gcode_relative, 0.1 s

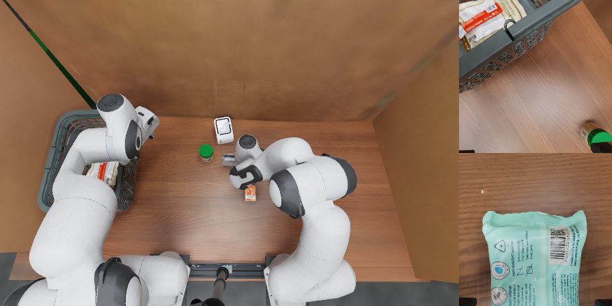R 470 -66 34, 0 0 -100, -5 -100 0, 78. L 430 325 345, 0 0 -100, 87 -49 0, 77. Camera 63 11 1179, 38 -1 -92, 2 -100 2

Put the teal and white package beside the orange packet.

T1 G91 G1 X0.1 Y-0.2 Z-3.7 A0.0 B0.0 C0.0 S77.6
T2 G91 G1 X0.0 Y0.0 Z0.0 A0.0 B0.0 C0.0 S78.0
